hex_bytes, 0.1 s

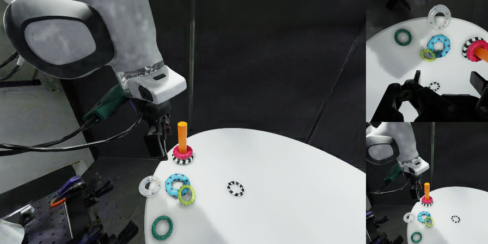R -48 236 297, 14 98 15, 2 -15 99, 88. Camera 473, -1 48 88, 100 1 0

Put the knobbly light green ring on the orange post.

7EA7F588880B7EF87B000
